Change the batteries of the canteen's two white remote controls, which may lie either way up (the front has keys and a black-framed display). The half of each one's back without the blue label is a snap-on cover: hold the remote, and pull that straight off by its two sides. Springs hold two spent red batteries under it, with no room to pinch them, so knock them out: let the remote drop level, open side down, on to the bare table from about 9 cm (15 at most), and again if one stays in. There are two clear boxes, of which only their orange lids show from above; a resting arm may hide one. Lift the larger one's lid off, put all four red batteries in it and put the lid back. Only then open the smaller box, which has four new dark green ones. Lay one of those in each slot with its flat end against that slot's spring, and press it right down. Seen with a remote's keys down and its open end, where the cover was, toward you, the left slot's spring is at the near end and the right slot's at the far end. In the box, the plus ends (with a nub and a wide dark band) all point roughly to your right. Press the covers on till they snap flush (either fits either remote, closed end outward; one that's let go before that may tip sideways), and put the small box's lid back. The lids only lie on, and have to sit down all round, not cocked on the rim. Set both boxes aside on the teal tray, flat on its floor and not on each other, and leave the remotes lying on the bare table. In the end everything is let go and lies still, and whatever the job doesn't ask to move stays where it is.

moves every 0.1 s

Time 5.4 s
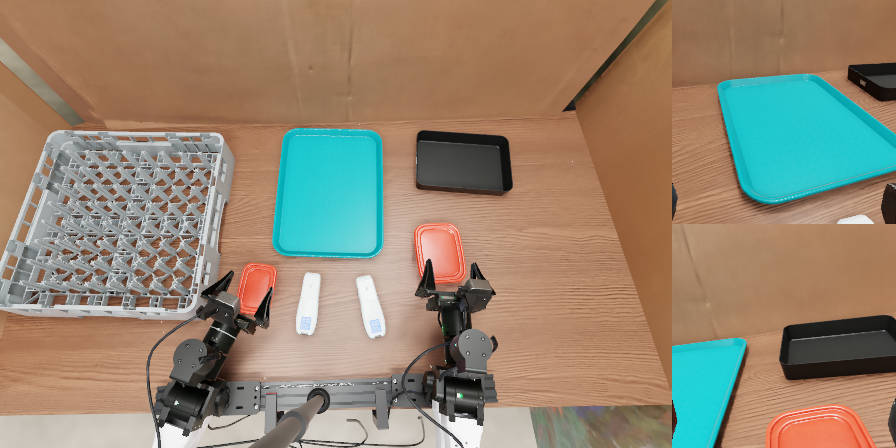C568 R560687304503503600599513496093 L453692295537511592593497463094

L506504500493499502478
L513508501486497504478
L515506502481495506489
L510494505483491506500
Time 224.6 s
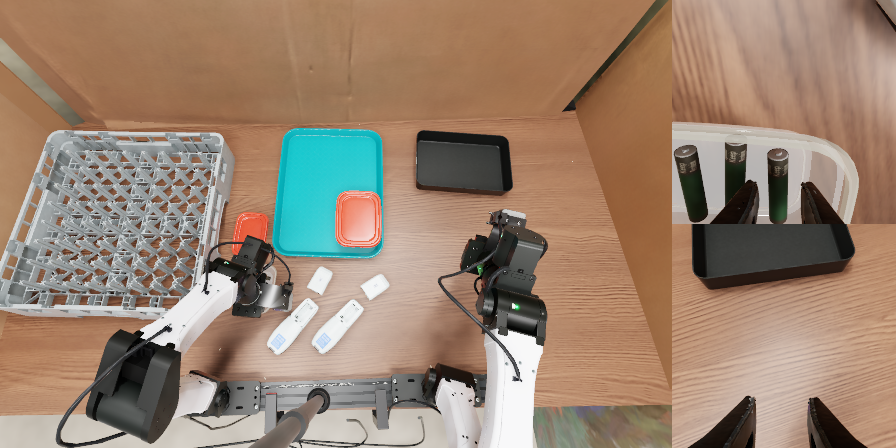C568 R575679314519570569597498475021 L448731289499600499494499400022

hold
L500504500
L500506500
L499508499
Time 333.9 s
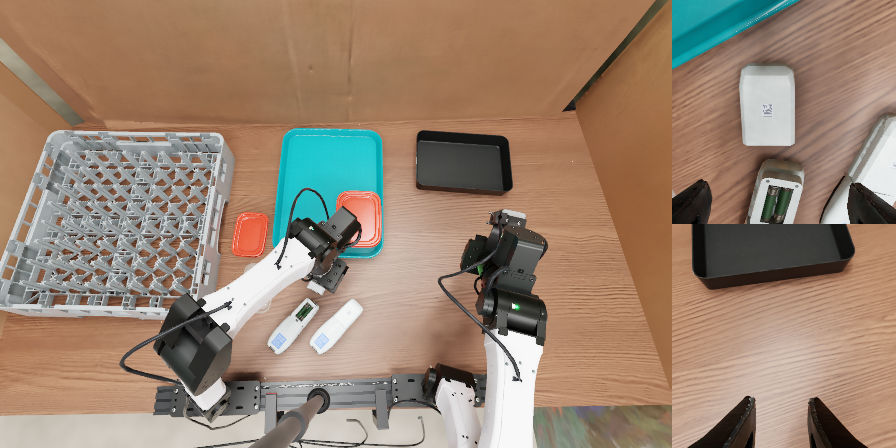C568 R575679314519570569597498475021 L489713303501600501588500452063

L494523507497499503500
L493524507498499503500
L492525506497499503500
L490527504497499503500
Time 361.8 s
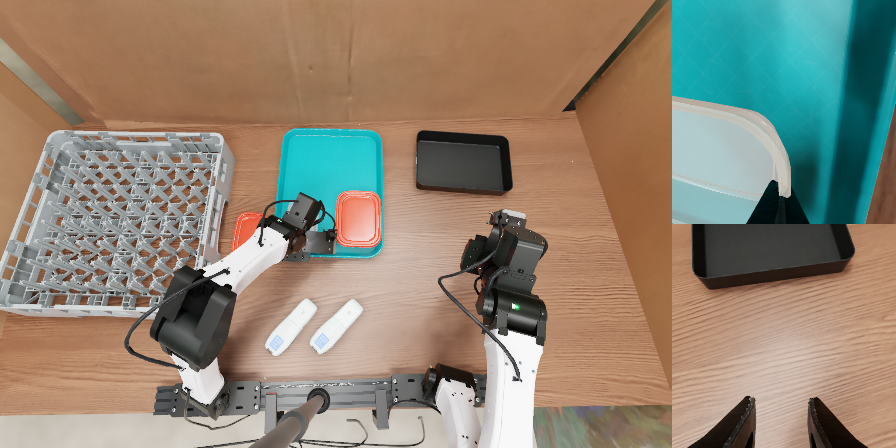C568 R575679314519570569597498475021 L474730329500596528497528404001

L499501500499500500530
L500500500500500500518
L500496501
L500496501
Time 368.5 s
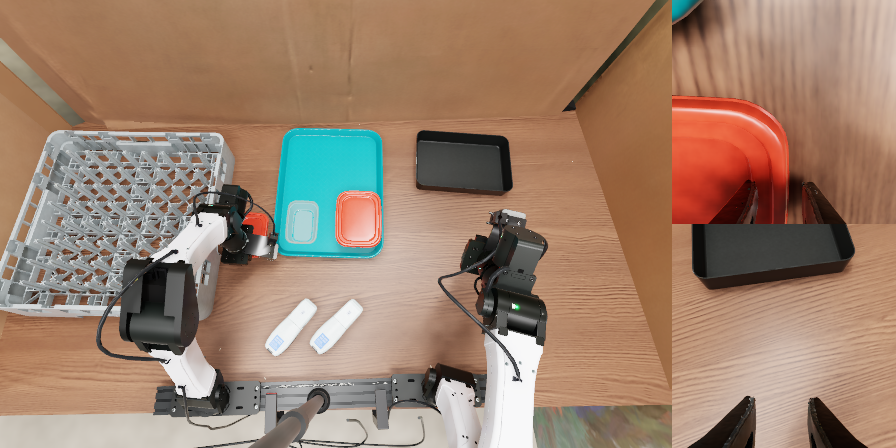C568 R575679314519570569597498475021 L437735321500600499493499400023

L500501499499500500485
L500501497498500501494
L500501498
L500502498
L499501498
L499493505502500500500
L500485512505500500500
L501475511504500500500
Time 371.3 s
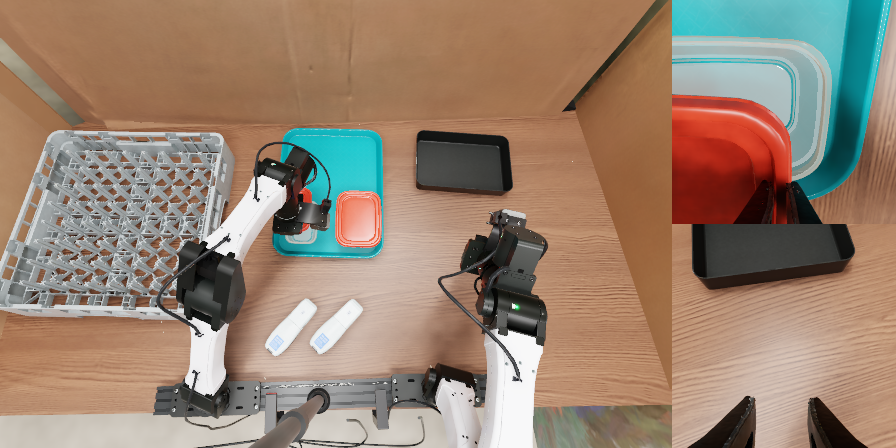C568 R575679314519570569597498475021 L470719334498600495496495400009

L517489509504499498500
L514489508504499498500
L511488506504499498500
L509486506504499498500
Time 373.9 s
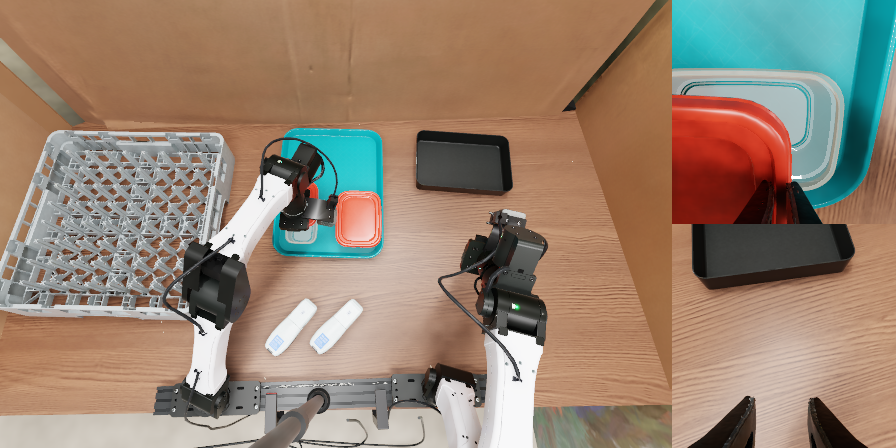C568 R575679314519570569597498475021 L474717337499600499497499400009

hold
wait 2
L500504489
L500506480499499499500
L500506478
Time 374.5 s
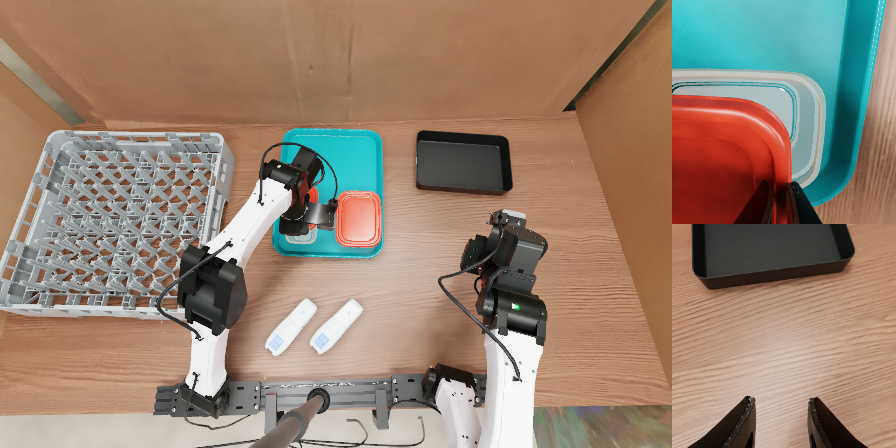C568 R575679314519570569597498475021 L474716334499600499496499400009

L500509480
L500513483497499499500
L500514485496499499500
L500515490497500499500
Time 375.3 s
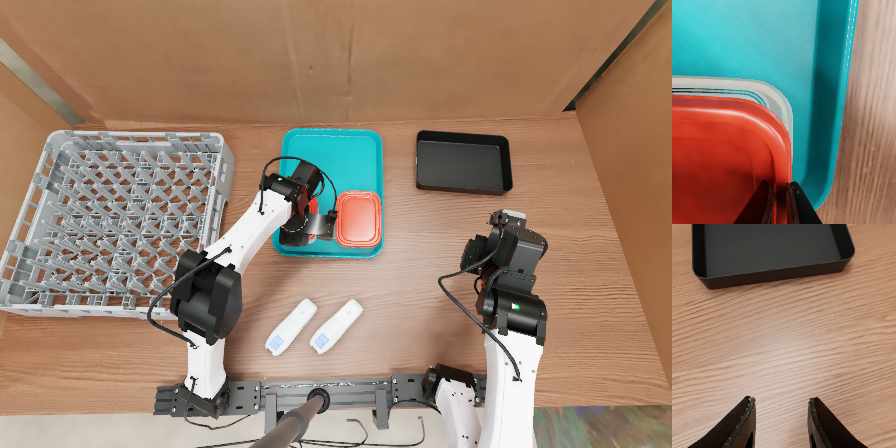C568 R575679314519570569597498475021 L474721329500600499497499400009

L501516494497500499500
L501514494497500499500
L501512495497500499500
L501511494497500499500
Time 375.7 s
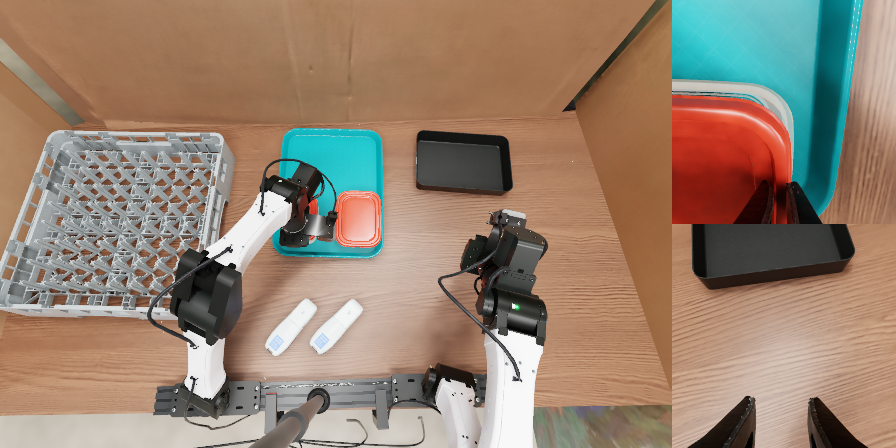C568 R575679314519570569597498475021 L474722329500600500497500400009

L501511494497500499500
L501511494497500500500
L501510494497500499500
L501508495497500499500
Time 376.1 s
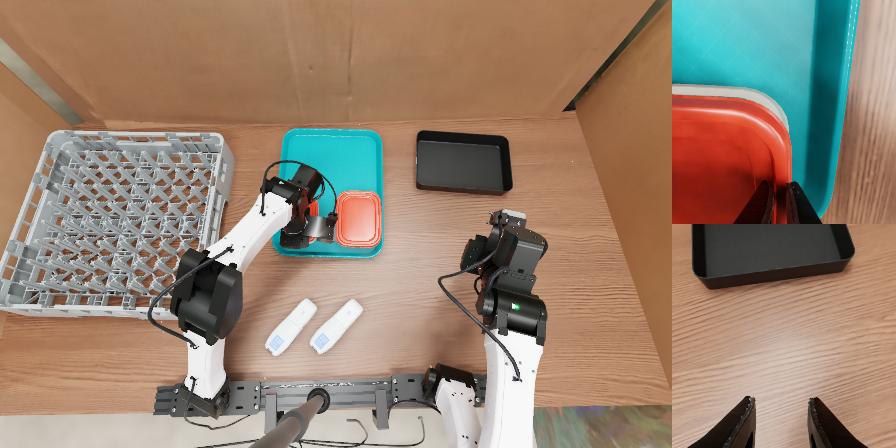C568 R575679314519570569597498475021 L474723328500600499497499400009

L500506496
L500504498
L499504499
L499504500
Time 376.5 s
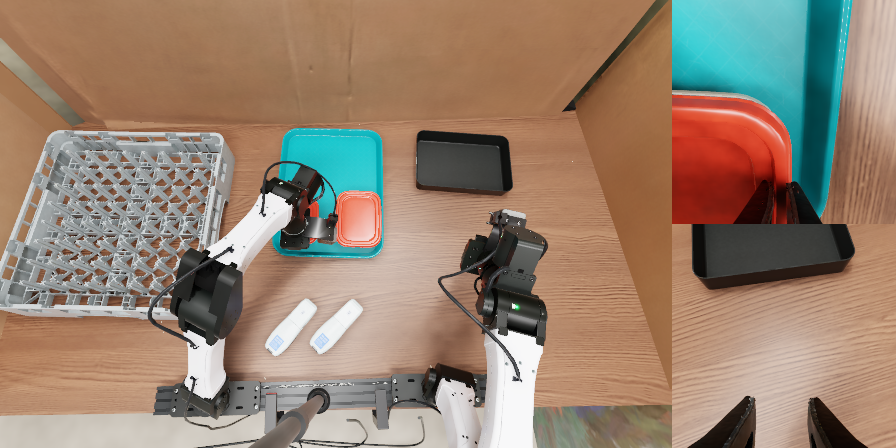C568 R575679314519570569597498475021 L474724327501600498497498400009

L499504500
L499504500
L499504500
L499504500
L499504500
L499503500
L499502500
hold
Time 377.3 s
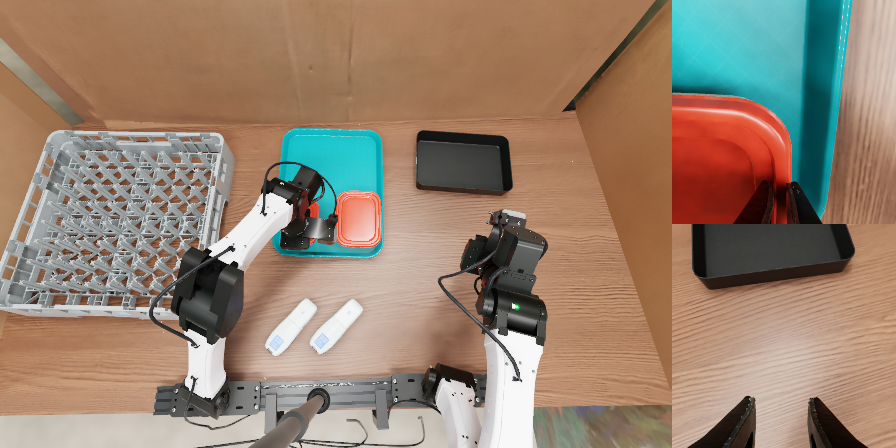C568 R575679314519570569597498475021 L474724327501600497497497400009

hold
L499500501500500501514
L499500500500500501514
L500500501500500500508
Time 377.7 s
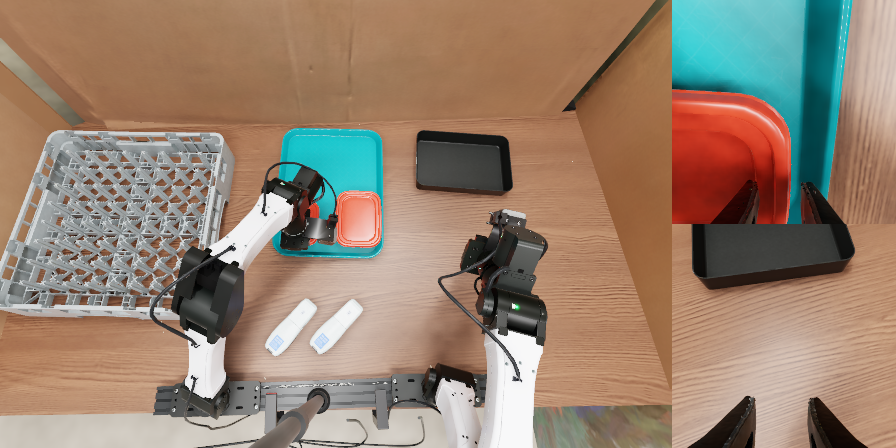C568 R575679314519570569597498475021 L474725327501600497497497400022

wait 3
L502489506503499499500
L504480510506499498500
L504470510506500498500
L504461508505500498500
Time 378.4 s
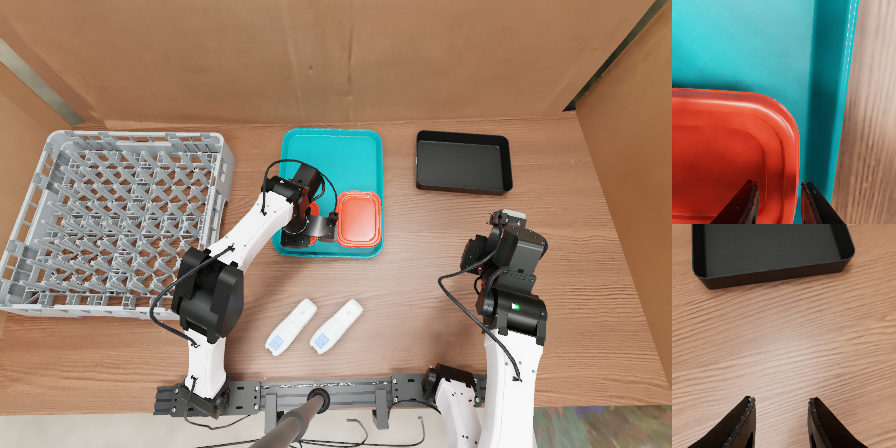C568 R575679314519570569597498475021 L475723328501600498497498400022

L502455506505500498500
L503452506506500498500
L502462506506500498500
L503470507506500497500
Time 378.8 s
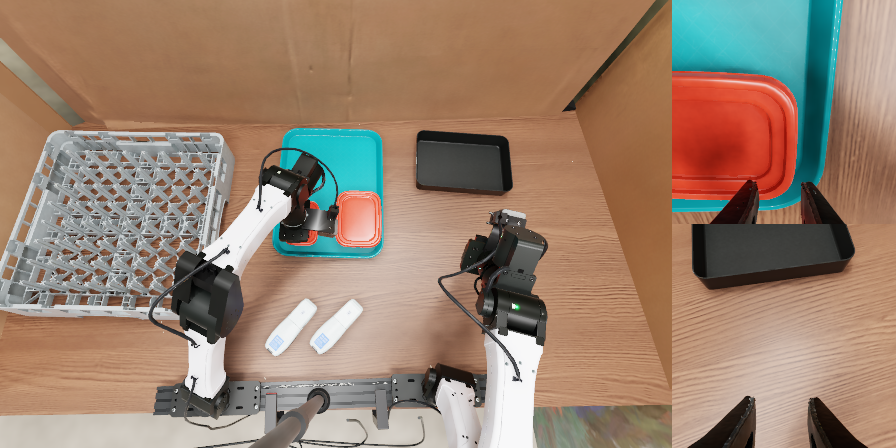C568 R575679314519570569597498475021 L475715329501600497497497400022

L502477504506500497500
L502479503505500498500
L501479503505500498500
L502479503505500498500
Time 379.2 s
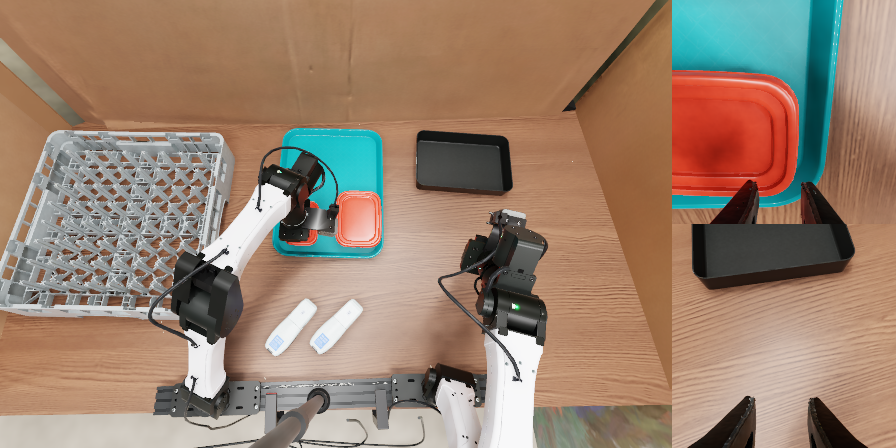C568 R575679314519570569597498475021 L475714329501600498497498400022

L502481503505500498500
L501486503504500498500
L500494501
hold
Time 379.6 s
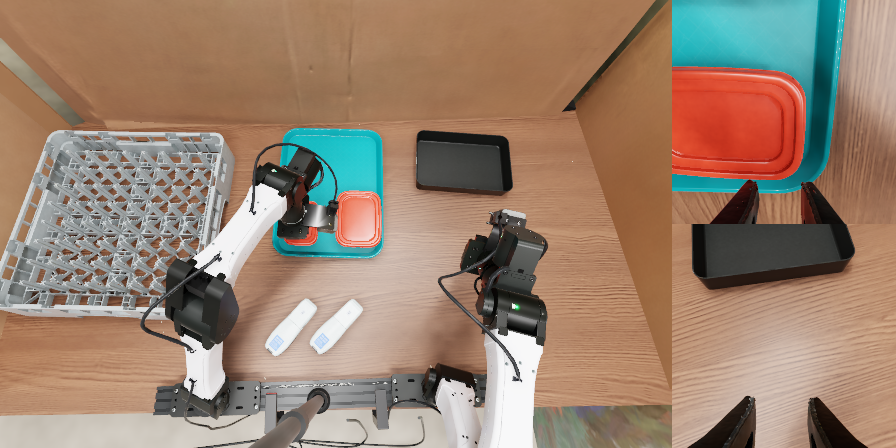C568 R575679314519570569597498475021 L475709330503600502497502400022

hold
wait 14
L498500495498500502500
L495498492497500504500
L495497492497500504500
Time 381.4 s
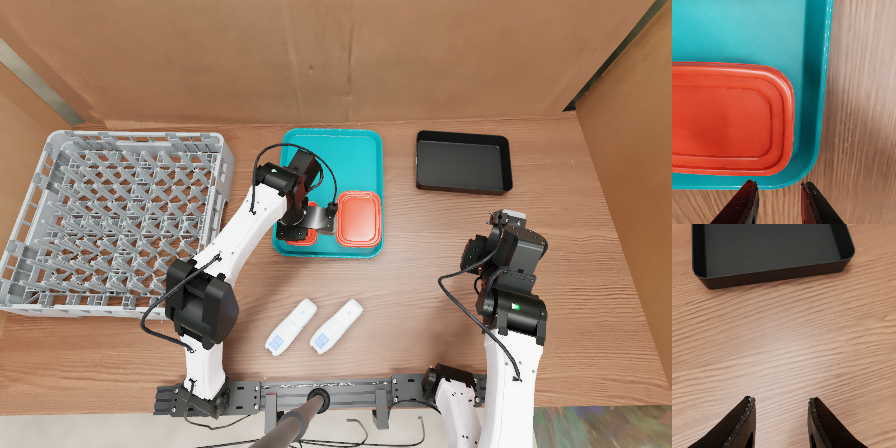C568 R575679314519570569597498475021 L474709328501600499497499400022

L497500497
L499503501
L500506501
L499508499
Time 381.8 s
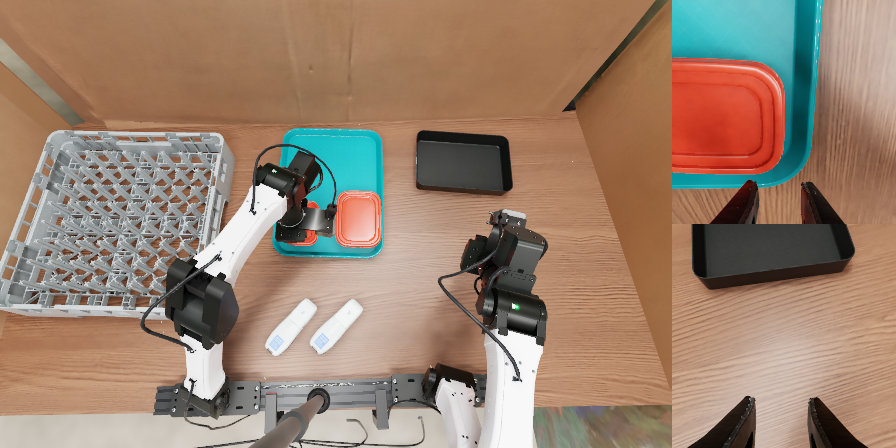C568 R575679314519570569597498475021 L474710327501600497497497400022

L499510499
L499507499
L499503499
hold
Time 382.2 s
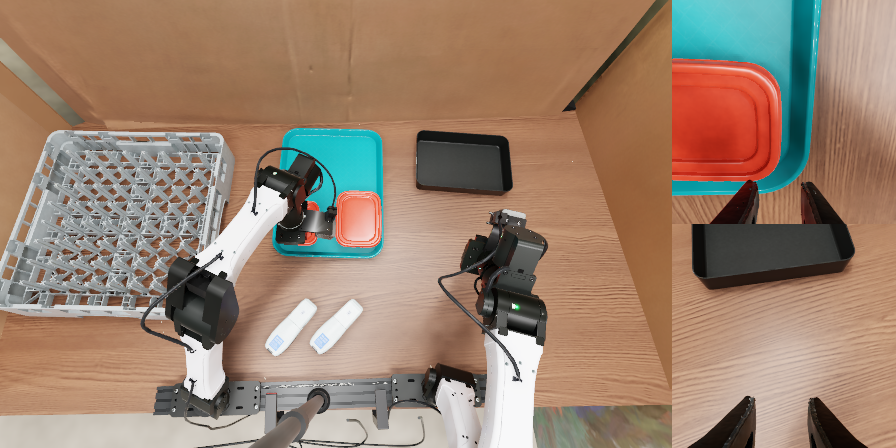C568 R575679314519570569597498475021 L473712326500600497497497400022

hold
hold
L500512501
L500520502
L500522499
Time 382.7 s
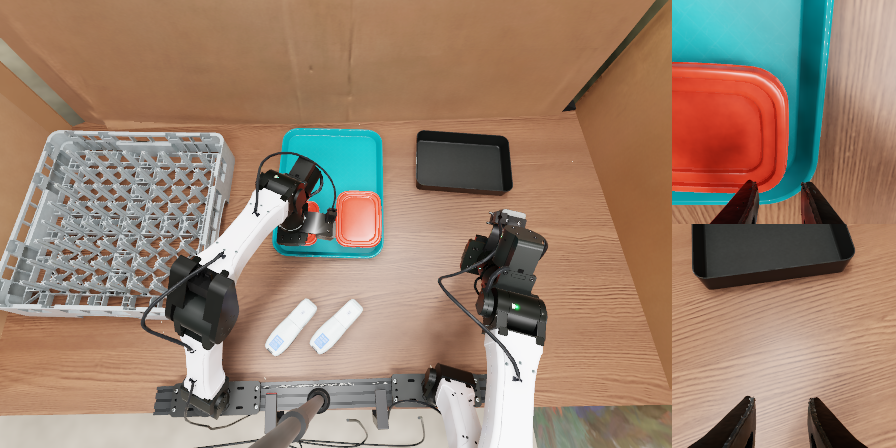C568 R575679314519570569597498475021 L473716327500600499497499400022

L500520498
L500519498
L500518498
L500515498
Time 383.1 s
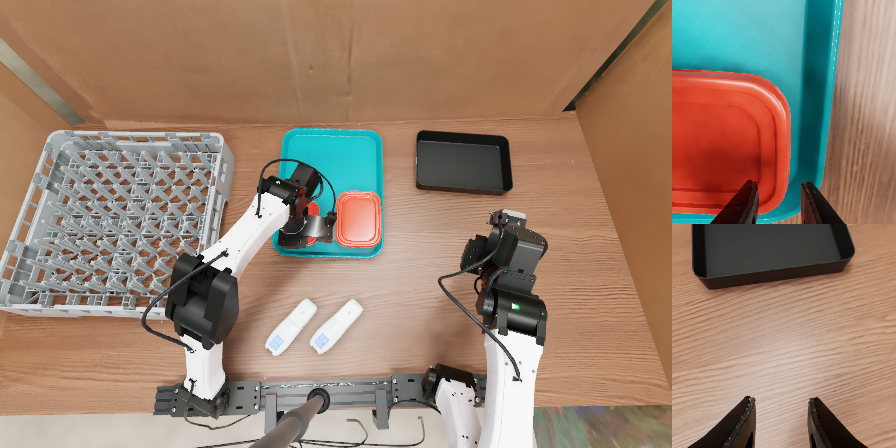C568 R575679314519570569597498475021 L473720327501600500497500400022

L500514498
L500515498
L500517498498501502500
L500518498498501502500
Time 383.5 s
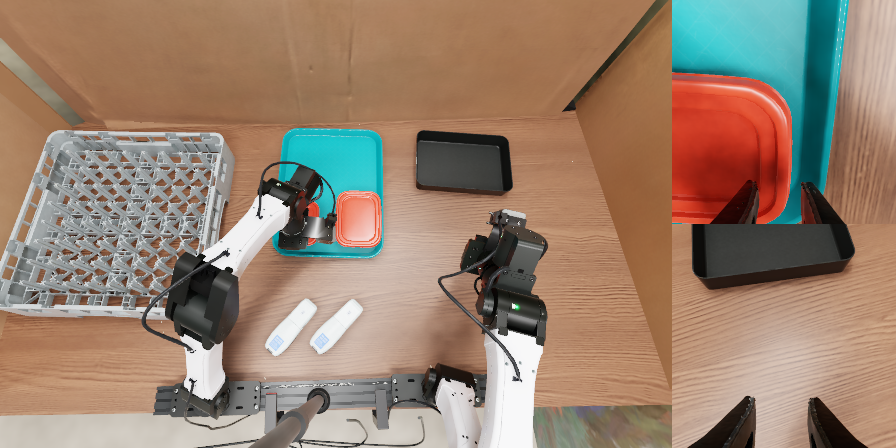C568 R575679314519570569597498475021 L473722327501600501497501400022

L500519498498501502500
L500518497497501503500
L500516496497501503500
L500514496497501502500
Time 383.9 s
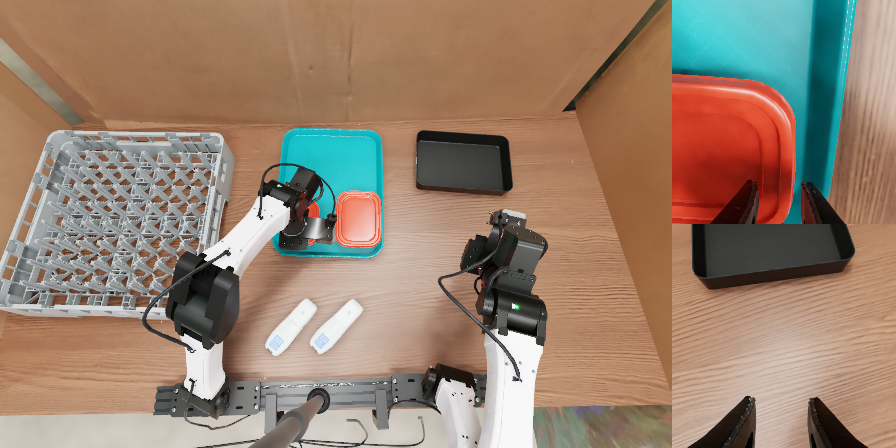C568 R575679314519570569597498475021 L473723328500600501497501400022

L500514496497501502500
L501513496497501502500
L501513497497501502500
L501511497497500502500
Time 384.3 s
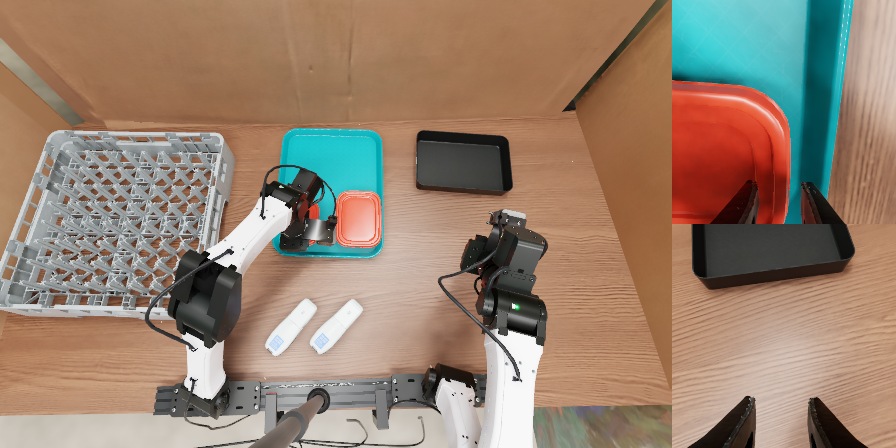C568 R575679314519570569597498475021 L473724327500600500497500400022

L500507499
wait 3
L500501501
L500502501
L500502501
L500502501
hold
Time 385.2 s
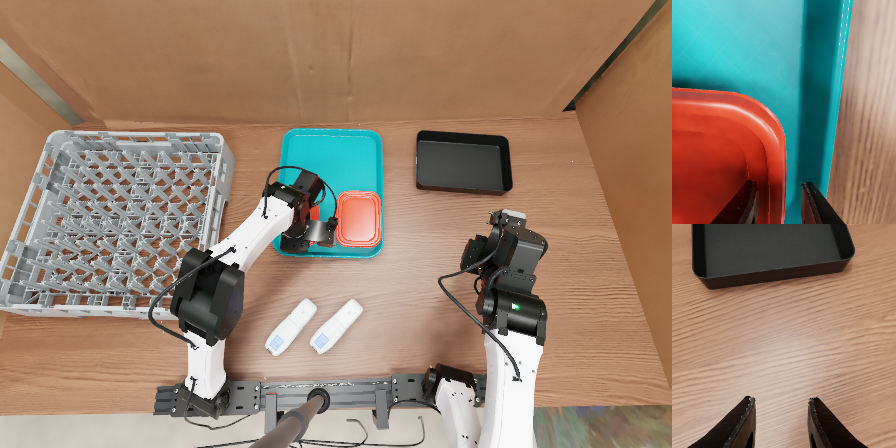C568 R575679314519570569597498475021 L473726327499600498497498400022

hold
hold
hold
L501498501501500499486
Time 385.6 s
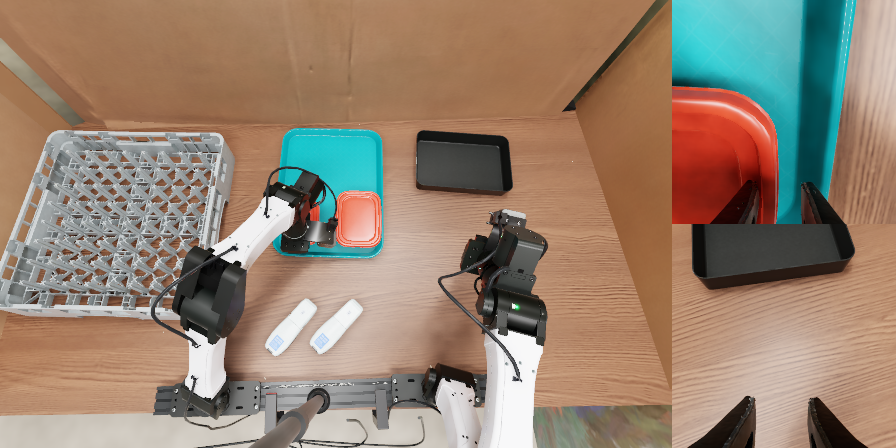C568 R575679314519570569597498475021 L473727326498600497497497400022

L501496501501501499486
L501497500501500499494
L501497500
L500497500
L501497500
L503488504503500498500
L505478509506500497500
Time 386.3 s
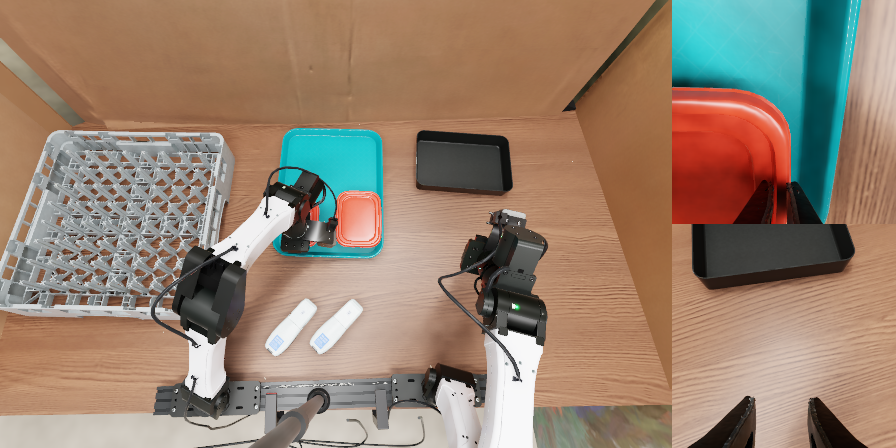C568 R575679314519570569597498475021 L473727327498600498497498400009

L505469509506500497500
L505460508505500497500
L502455519503500498500
L499455530501500499500
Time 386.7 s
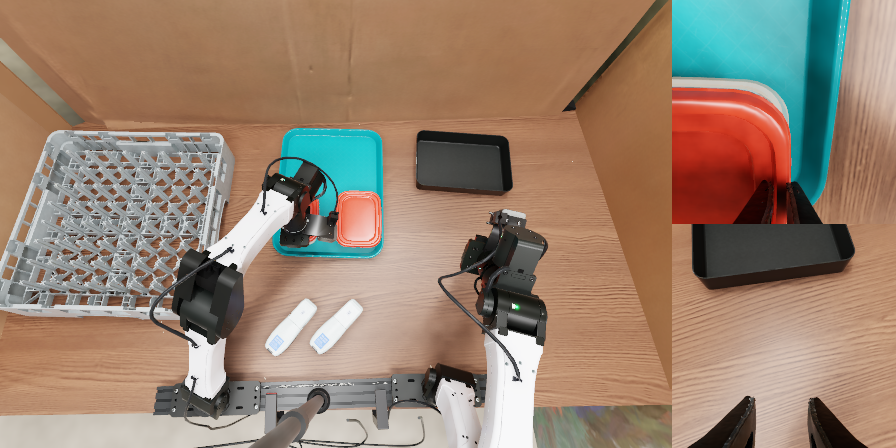C568 R575679314519570569597498475021 L474721328497600498497498400009

L500470529
L497495516
L494509504497500501500
L495510502
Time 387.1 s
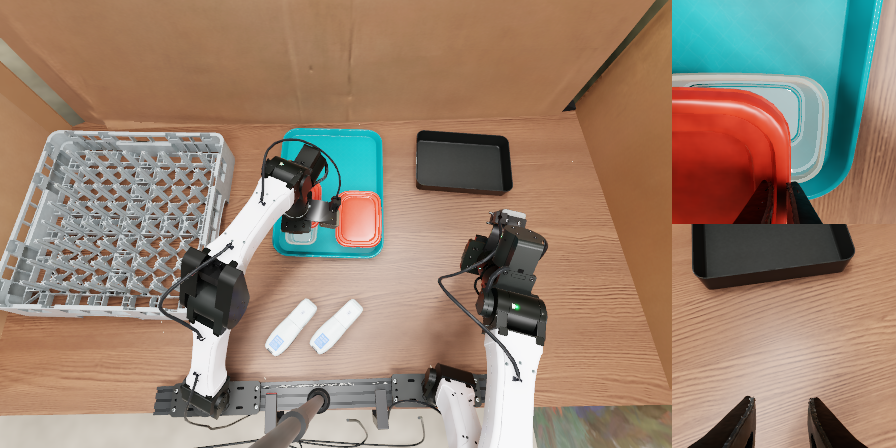C568 R575679314519570569597498475021 L475713334498600500497500400009

L495509502
L495511501
L494512501
L494511499
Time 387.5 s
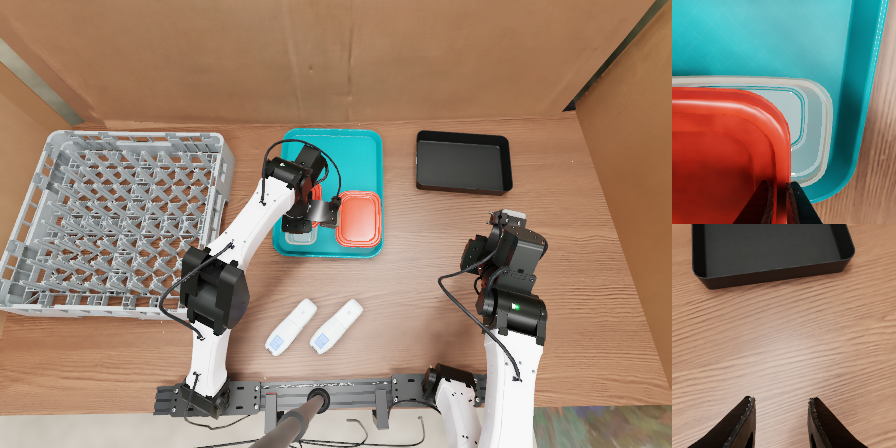C568 R575679314519570569597498475021 L475714335499600501497501400009

L493510499497500500500
L494509499
L494509499
L494508499
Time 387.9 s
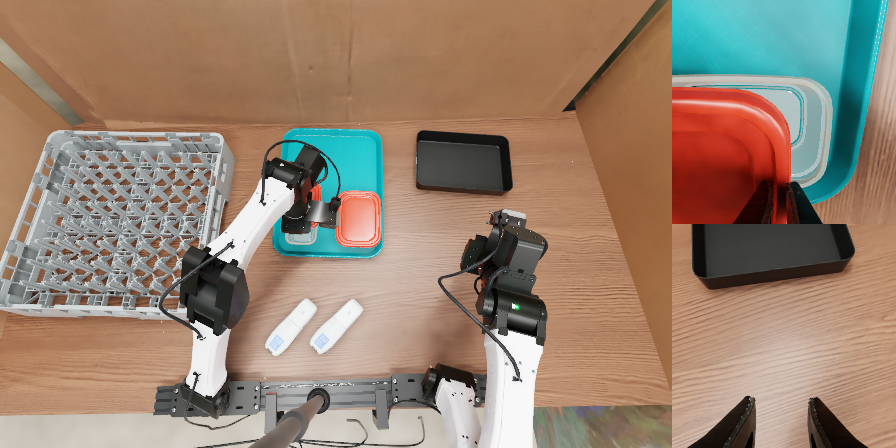C568 R575679314519570569597498475021 L475715335498600501497500400009

L495507499
L497505499
L500503499
hold
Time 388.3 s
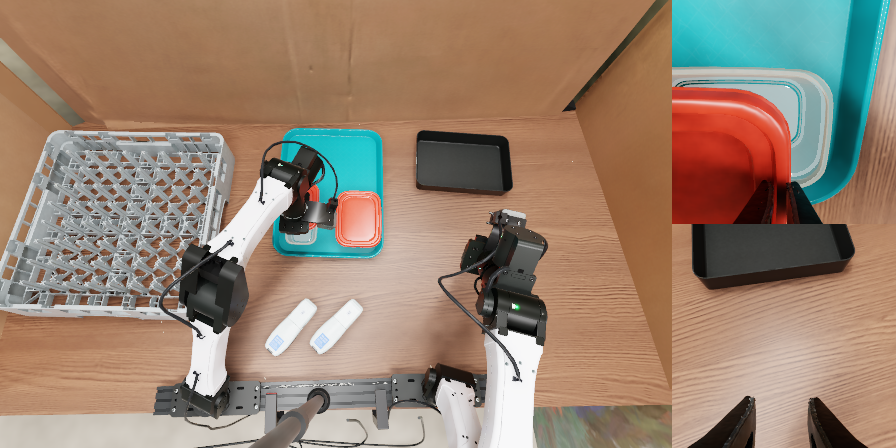C568 R575679314519570569597498475021 L474716335498600499497498400009

hold
hold
hold
hold
L501503490500501499500
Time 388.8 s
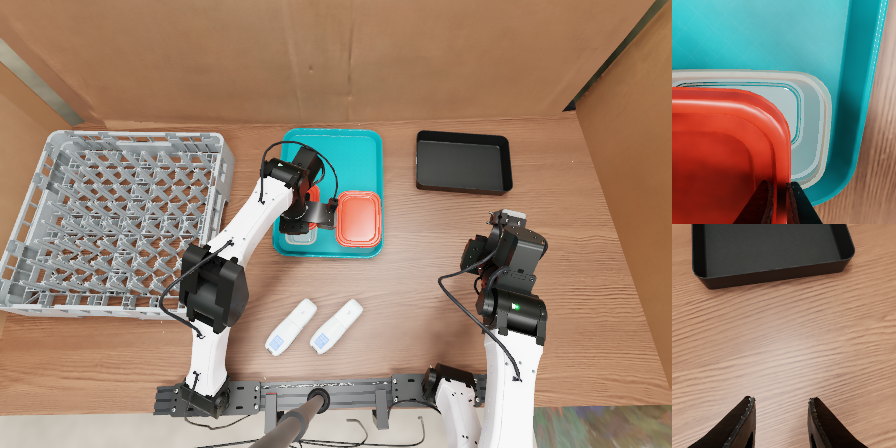C568 R575679314519570569597498475021 L474717334499600498497498400009

L502505482
L501500480
L503488486503500497500
L506482492506500495500
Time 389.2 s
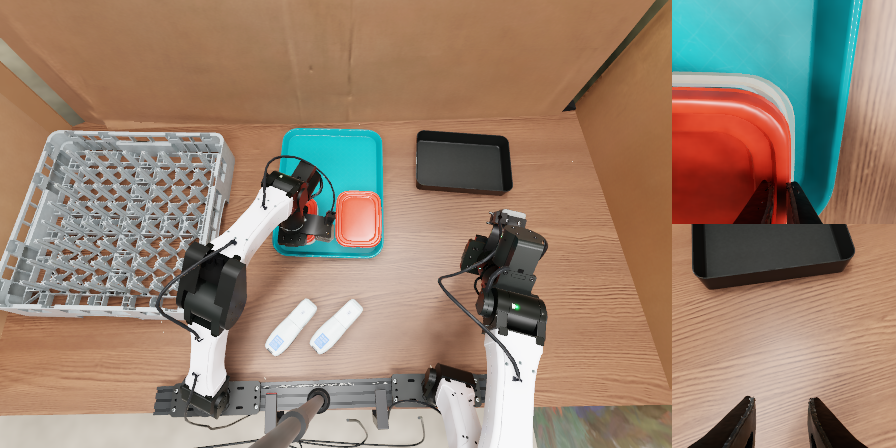C568 R575679314519570569597498475021 L472725328498600493497493400009

L507482494505500496500
L507486496504500497500
L507489499505500497500
L507490500505500498500
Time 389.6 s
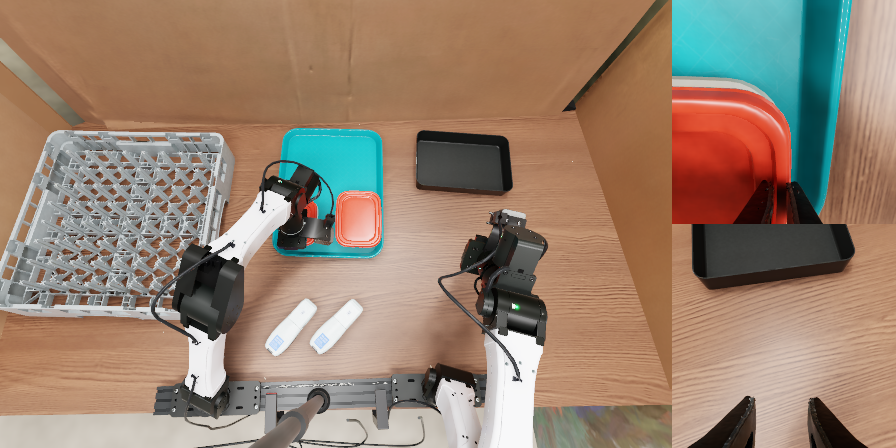C568 R575679314519570569597498475021 L472726327499600494497494400009

L507490500504500498500
L507492500504500498500
L507495500504500498500
L506496500503500498500
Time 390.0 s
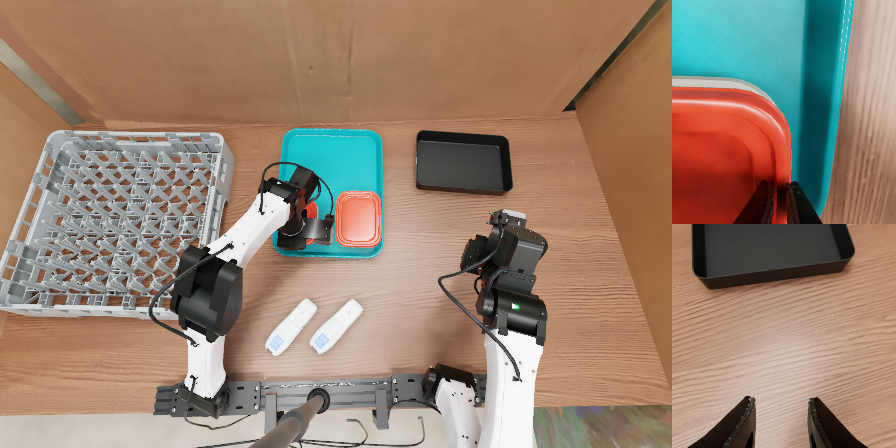C568 R575679314519570569597498475021 L472726327500600495497495400009

L506495499
L506495499
L506495499
L506495499
L506495499
L506495499
L506495499
L506495499
L506495499
L506495499
L506495499
L506495499
L506495499
L506495499
L506495499
L506495499
L506495499
L506495499
L506495499
L506495499
L506495499
L506495499502500499514
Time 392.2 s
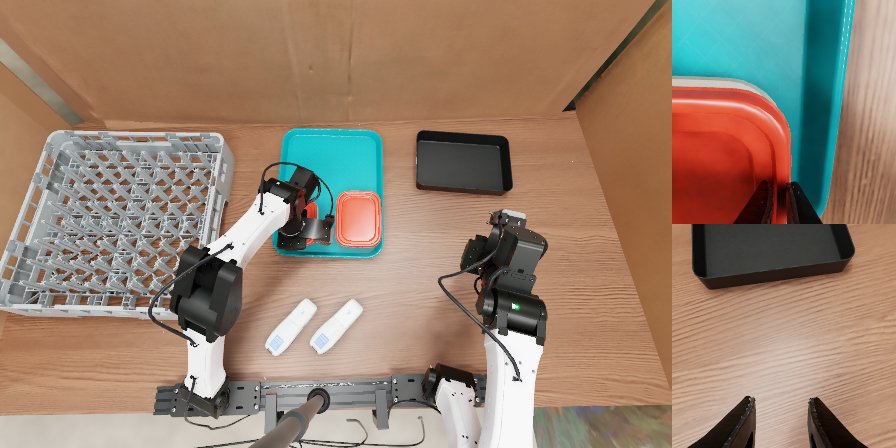C568 R575679314519570569597498475021 L472726327500600496497496400009

L506495499502500499514
L506495499502500499508
L505495499
L505495499
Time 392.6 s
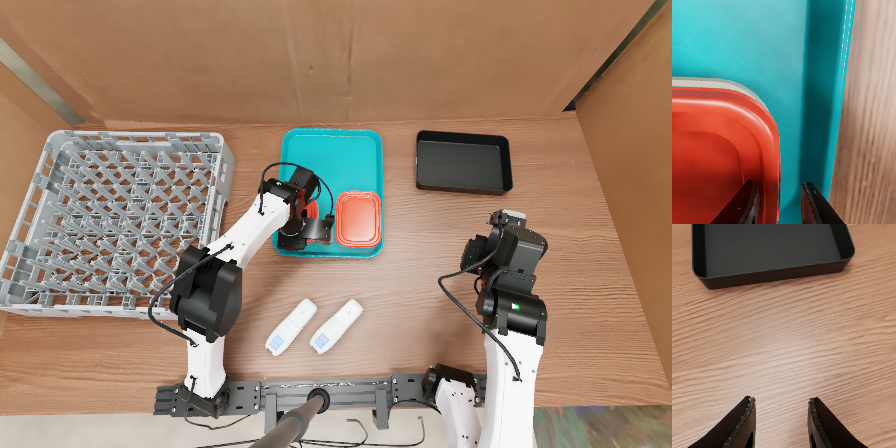C568 R575679314519570569597498475021 L472726327501600496497496400022

L505495499
L507486504504501498500
L510477509507501497500
L509466508507501497500
L509456508507500497500
L509447508507500497500
L509442507508500497500
